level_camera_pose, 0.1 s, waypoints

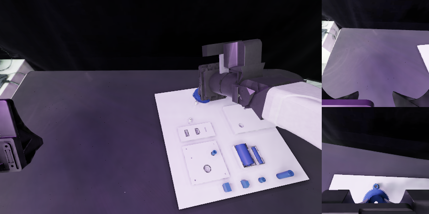R 149 407 326, -19 65 74, 97 1 24, 30. L -258 277 97, -8 68 73, 100 2 9, 73. Camera 491, 1 84 55, 100 -1 0
R537602331481565574597501524030 L435569274492568573600502509073

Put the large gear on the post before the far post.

R534598331480559579597500525000
